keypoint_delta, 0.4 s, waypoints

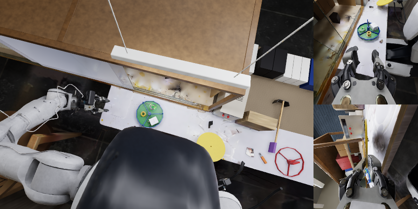R 278 971 -125, 32 31 89, -10 95 -29, 5. L -266 910 155, 93 38 -5, -5 0 -100, 37. Camera 1027, 0 98 18, 100 0 0

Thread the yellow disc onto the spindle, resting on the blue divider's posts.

R481487525466504509469494512 L500500500501500505500500496
